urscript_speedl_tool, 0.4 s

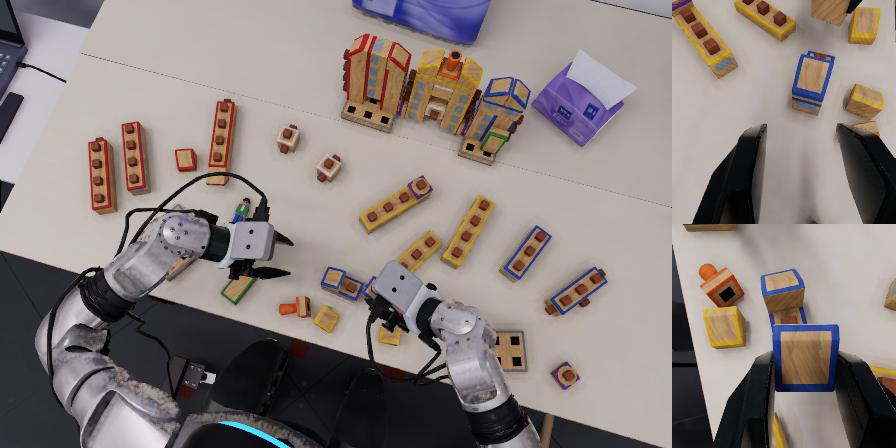R 62 773 124, -59 71 39, 58 4 82, 31. L -76 748 173, 78 62 -5, -9 4 -99, 40. Camera 857, 0 96 29, 100 0 0

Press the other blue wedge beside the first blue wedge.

speedl(in_tool([0.033, -0.018, 0.041, 0.20, 0.01, -0.18]), a=5) # right
rq_move(255) # right
speedl(in_tool([0.000, 0.000, 0.000, 0.00, 0.00, 0.00]), a=5) # left
rq_move(133) # left
